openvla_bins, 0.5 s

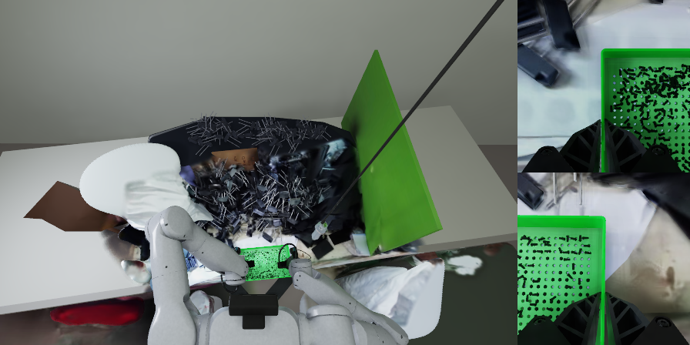R 149 412 1142, -4 15 99, 100 -8 5, 3. L -89 431 1131, -3 28 96, 100 -8 5, 3. Camera 1234, 0 -47 -88

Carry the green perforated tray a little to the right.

129 124 120 128 129 128 0 129 124 120 128 128 128 0
